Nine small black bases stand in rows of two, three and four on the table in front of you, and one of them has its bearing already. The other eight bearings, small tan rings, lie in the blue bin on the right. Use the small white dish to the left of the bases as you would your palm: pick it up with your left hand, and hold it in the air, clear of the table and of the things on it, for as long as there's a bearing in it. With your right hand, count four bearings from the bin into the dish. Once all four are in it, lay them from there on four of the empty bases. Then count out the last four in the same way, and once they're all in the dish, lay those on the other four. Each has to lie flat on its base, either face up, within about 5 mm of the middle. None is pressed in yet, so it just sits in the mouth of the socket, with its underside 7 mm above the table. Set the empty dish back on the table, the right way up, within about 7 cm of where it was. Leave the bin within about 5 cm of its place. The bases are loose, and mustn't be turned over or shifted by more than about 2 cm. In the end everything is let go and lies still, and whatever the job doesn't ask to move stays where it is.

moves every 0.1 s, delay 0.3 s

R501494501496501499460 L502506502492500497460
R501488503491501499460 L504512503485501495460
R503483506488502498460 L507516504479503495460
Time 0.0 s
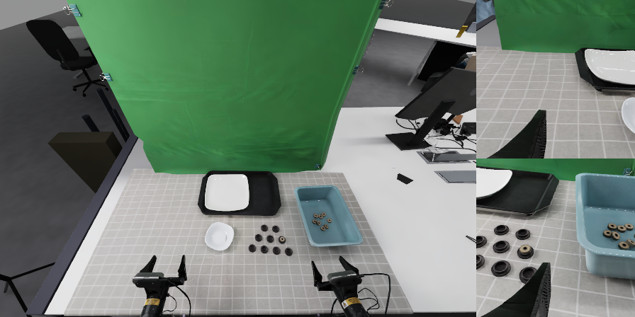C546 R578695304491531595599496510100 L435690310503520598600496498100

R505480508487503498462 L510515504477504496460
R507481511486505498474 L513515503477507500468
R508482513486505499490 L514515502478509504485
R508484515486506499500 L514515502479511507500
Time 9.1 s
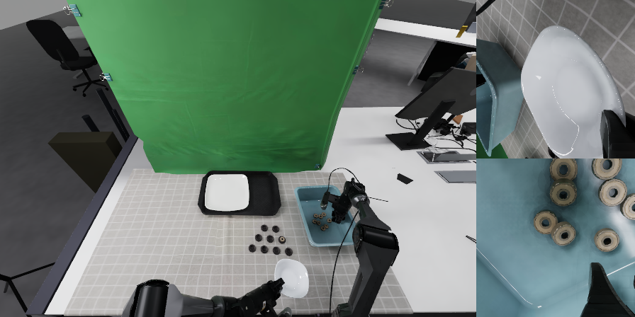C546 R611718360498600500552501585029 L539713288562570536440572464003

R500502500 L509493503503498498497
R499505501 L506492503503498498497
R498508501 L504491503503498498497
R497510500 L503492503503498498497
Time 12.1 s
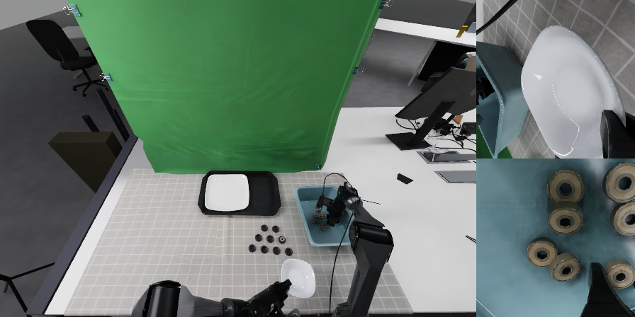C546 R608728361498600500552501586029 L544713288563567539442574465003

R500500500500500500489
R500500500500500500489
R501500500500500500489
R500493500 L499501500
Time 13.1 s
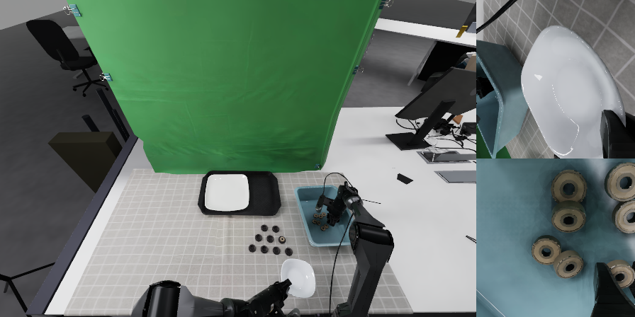C546 R607723360498600500556501583021 L544713288563567539443574464003

R477477472499513500490 L498504500
R476478470500512500490 L498504499499500501497
R474478467500513500490 L498505499
R473479467500513500490 L498505500
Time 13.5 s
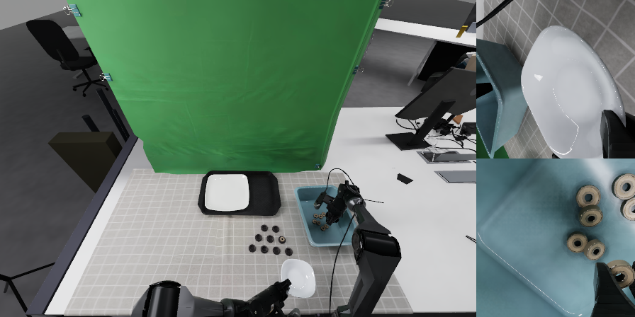C546 R601714354499600501568500573021 L544713288563567538444574462003

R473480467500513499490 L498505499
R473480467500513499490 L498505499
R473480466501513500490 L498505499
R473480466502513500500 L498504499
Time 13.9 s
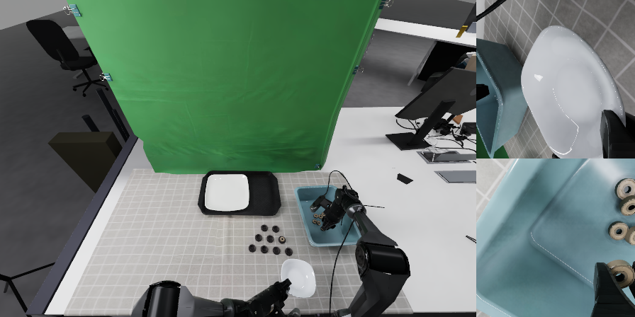C546 R592708344500600501578499563020 L544713288563567538445574462003

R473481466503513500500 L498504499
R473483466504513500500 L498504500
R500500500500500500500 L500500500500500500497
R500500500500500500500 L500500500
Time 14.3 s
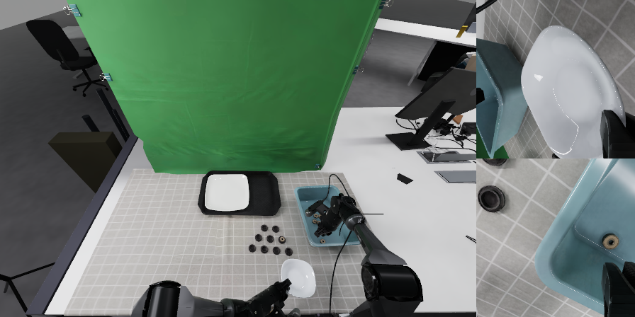C546 R582702334500600504586498551009 L544713288563567538445574462003

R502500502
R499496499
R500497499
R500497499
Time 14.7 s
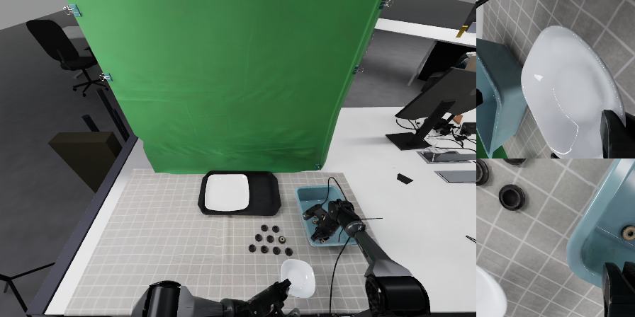C546 R580701331500600503587498549009 L544713288563567538444574462003

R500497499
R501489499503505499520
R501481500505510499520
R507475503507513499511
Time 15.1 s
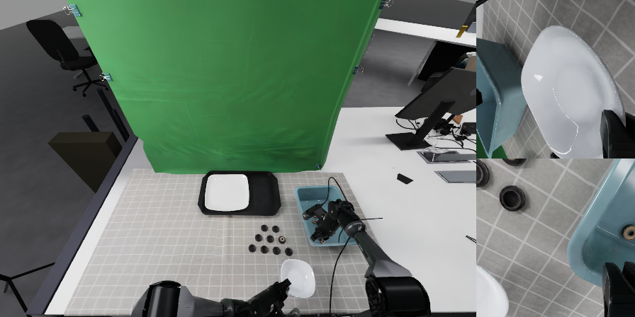C546 R580701331500600504587498548009 L544713288563567538445574461003

R513471506509514499500
R521488509503513498500
R527508511496512498500
R525516509493509498500
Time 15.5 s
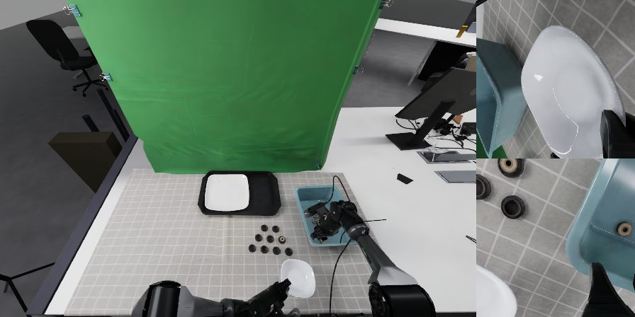C546 R580695331501599510592495538028 L544713288563567538445574462003

R522527508489510499524
R519532507487512500524
R515526506490510500513
R512526504492512500500
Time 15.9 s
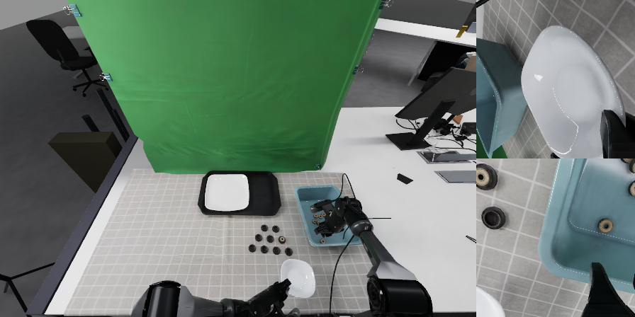C546 R587699334503600505596495527039 L544713288563567538445574462003

R509524504494512499500
R508522505495512499500
R507520505496512499500
R507517504497512499500
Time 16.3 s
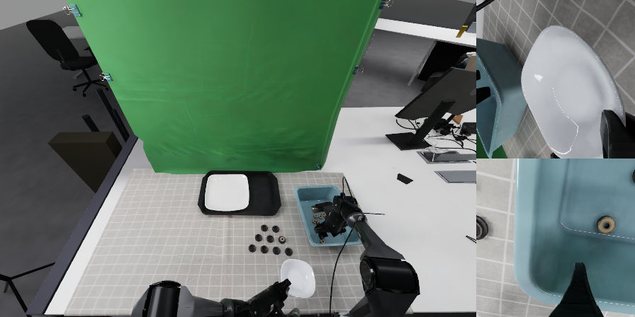C546 R590709335503600493599499515052 L544713288563567538445574462003

R506515504498512499500
R505511504499509499500
R504507503499506500500
R504504502
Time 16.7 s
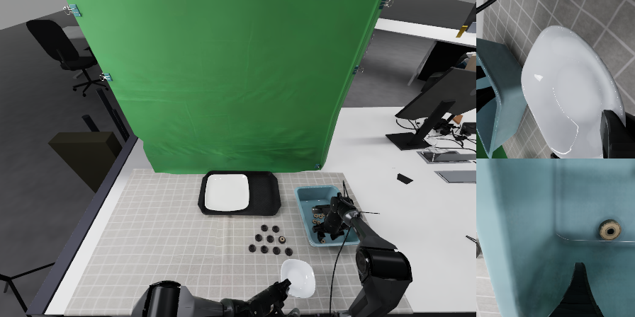C546 R591715336502599488600498503052 L544713288563567538445574462003

R504505502
R505507503
R506509504
R507510504
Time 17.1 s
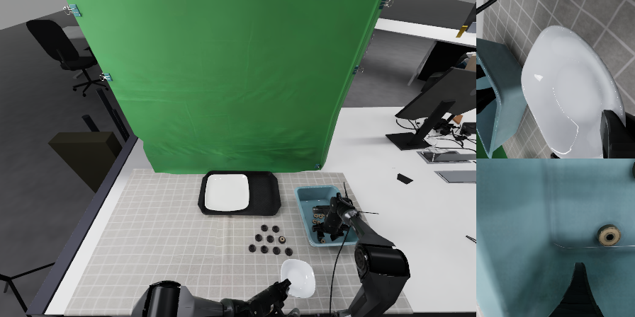C546 R592716336502599487600498499052 L544713288563567538445574462003

R506510503
R505507501
R504505500
R503504499
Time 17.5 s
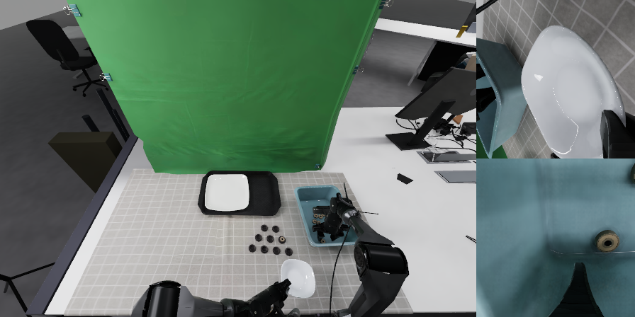C546 R593718337502599487600498498052 L544713288563567538445574462003

R503504499
R503503499
R502503499
R501502500
hold
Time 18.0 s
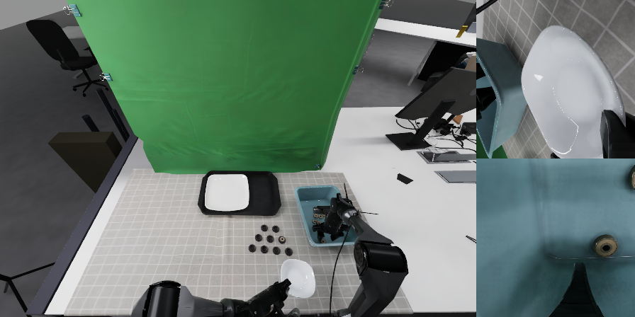C546 R593719337502599487600498498052 L544713288563567538445574462003

hold
hold
hold
R504506502
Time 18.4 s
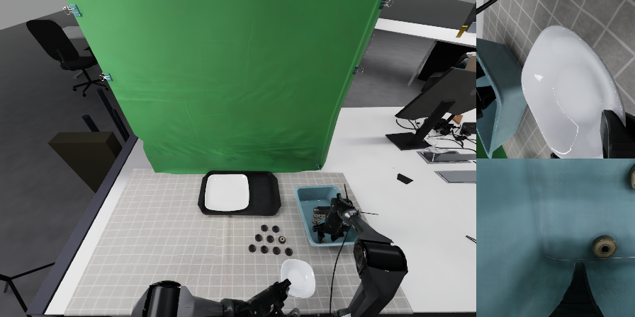C546 R593720337502599487600498498052 L544713288563567538445574462003

R508512503
R507515503
R504515501
R501512500
R500510500
R500506500
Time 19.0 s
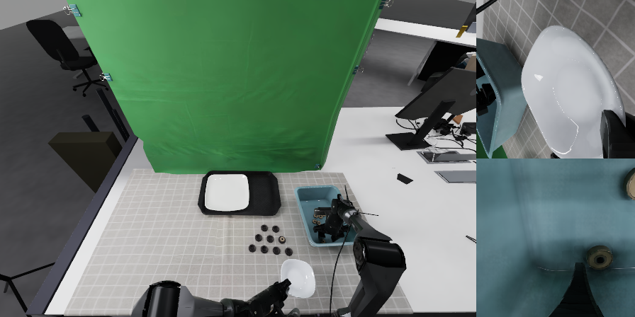C546 R595724338502599487600498498052 L544713288563567538445574462003

R500503500
hold
hold
R500500500500500500460
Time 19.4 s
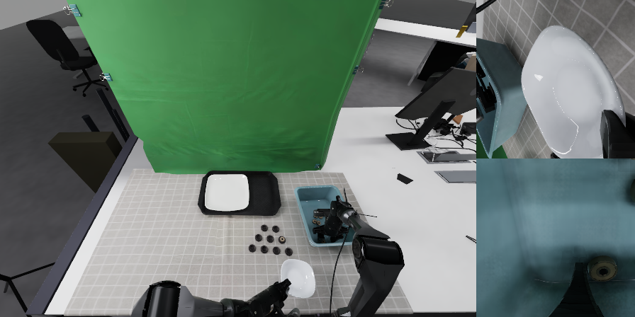C546 R595726338502599487600498498052 L544713288563567538445574462003

R500500500500500500460
R500500500500500500471
R500500500500500500490
hold
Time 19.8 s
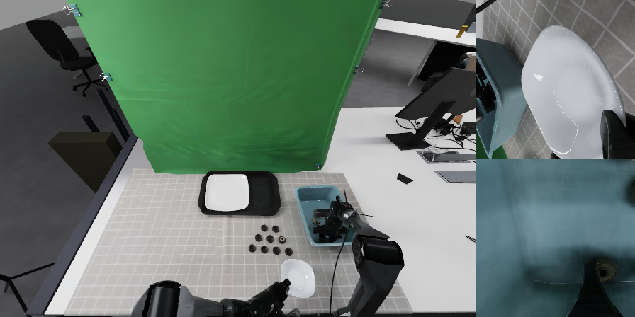C546 R595726338502599487600498498019 L544713288563567538445574462003

hold
hold
hold
R500493500
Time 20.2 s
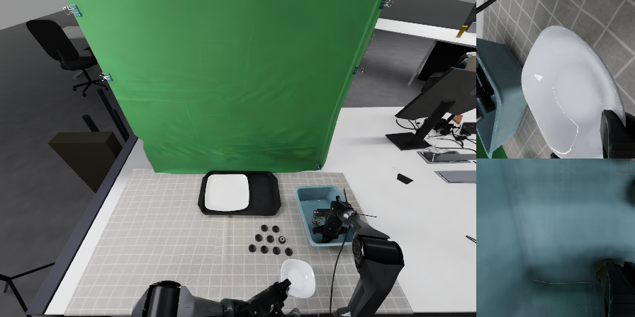C546 R595726338502599487600498498008 L544713288563567538445574462003

R500486500
R500472500502499499500
R499459501503499499500
R498445501507500499500
R496437500511500498500
R488435492515499498500
R480436485518499498500
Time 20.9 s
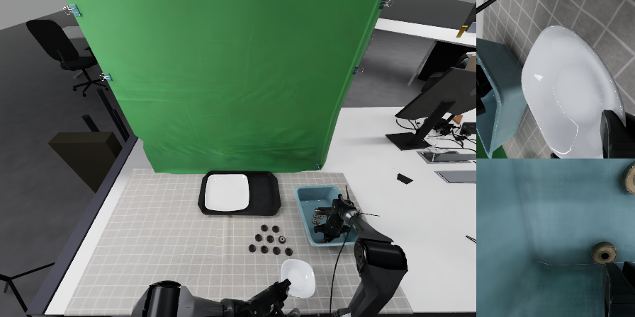C546 R595717337502599489600498498008 L544713288563567538445574462003

R471454478514500500500
R466472471508500501500
R465485469505500502500
R474490478503501502500
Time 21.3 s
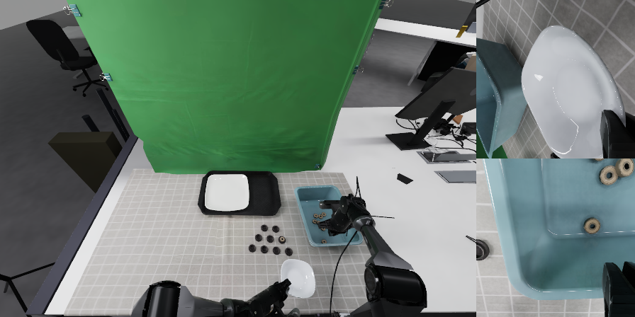C546 R591697334505600507600495498008 L544713288563567538445574462003

R474494478502501502500
R470496476501501503500
R465497470501501503500
R474497478
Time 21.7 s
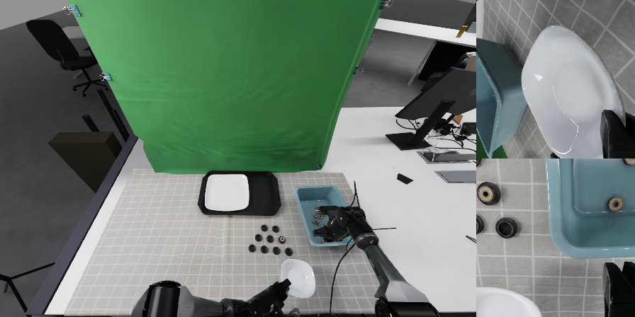C546 R582694326503599511600497498008 L544713288563567538445574462003

R474498477500501503500
R472500475500501503500
R467501470500500503500
R475500477
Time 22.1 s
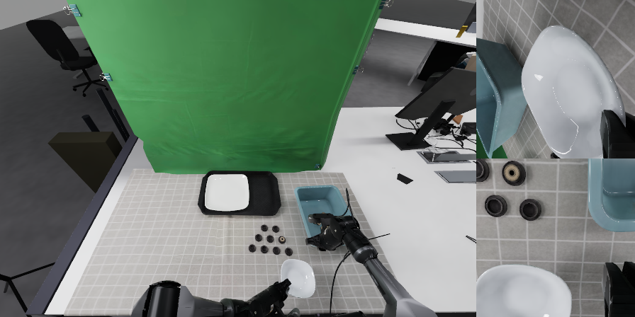C546 R573694318501599512600499498008 L544713288563567538445574462003

R475500477500501503500
R472501475500501503500
R469501472499501503500
R477501478
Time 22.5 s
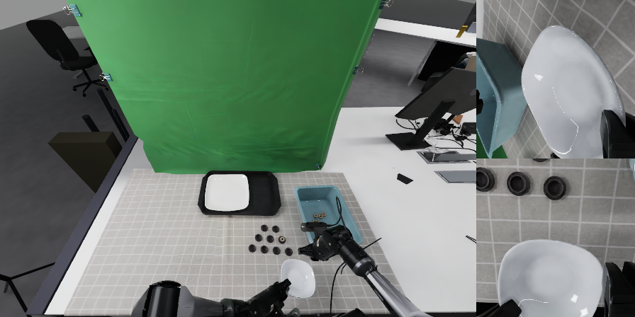C546 R565695310499599511600501499008 L544713288563567538445574462003

R481501481
R483502483499502501500
R483502484
R486501488
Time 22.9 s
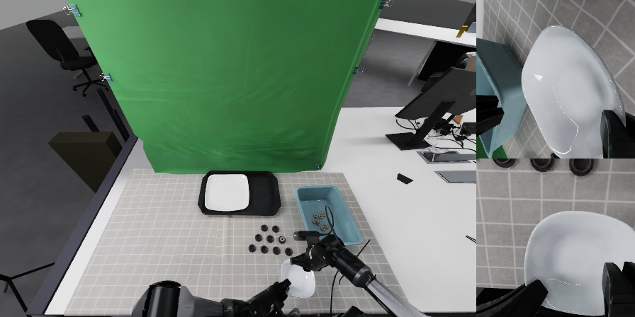C546 R557697302497600509600503499008 L544713288563567538445574462003

R488501491
R492500494501500500500
R496499497
R498499500
